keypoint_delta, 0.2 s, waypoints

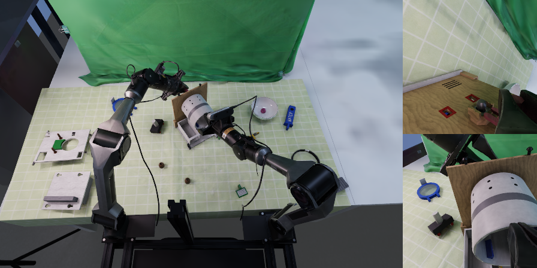R 25 747 499, -54 33 78, 84 14 52, 0. L -70 753 647, 58 71 40, 60 -71 38, 13. Camera 934, 0 87 49, 100 0 0

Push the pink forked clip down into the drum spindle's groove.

R499500502500500500500500500 L501502499493509495509490505
